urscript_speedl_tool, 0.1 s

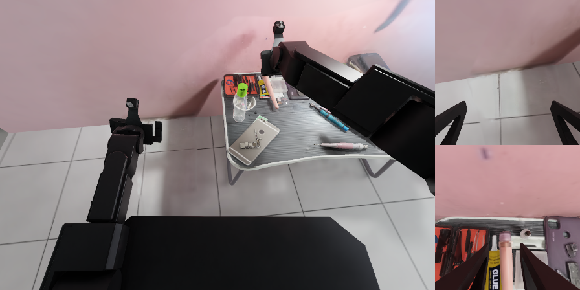R 170 437 553, -7 76 65, 100 1 9, 36. L -258 523 385, -12 56 82, 98 17 2, 99. Base. Camera 503, -1 87 50, 100 1 0

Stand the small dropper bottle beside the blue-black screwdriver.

speedl(in_tool([-0.002, 0.015, 0.003, -0.05, 0.03, 0.05]), a=5) # right
rq_move(163) # right
speedl(in_tool([0.000, 0.000, 0.000, 0.00, 0.00, 0.00]), a=5) # left
rq_move(2) # left
set_base([0.000, 0.000, 0.00])
